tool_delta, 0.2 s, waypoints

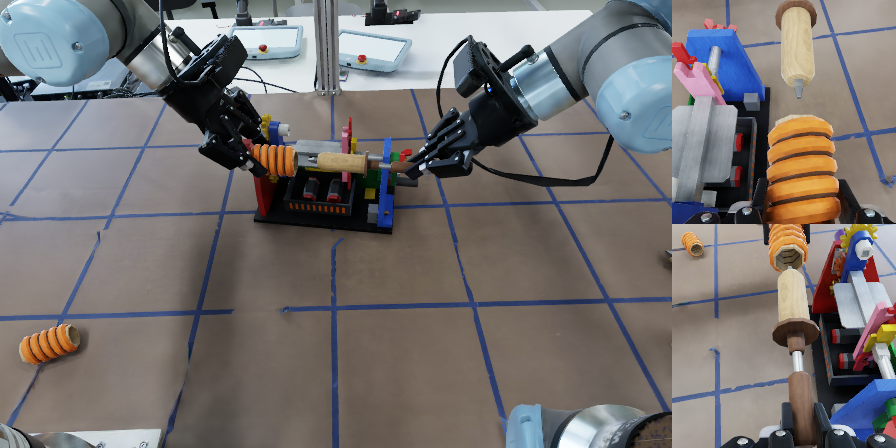R 112 391 446, -68 73 9, 15 1 99, 17. L -125 395 476, 57 82 -8, -15 1 -99, 47. Camera 612, -2 76 65, 100 2 0

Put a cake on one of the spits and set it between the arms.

R500500500500500500483 L525500510499499501460
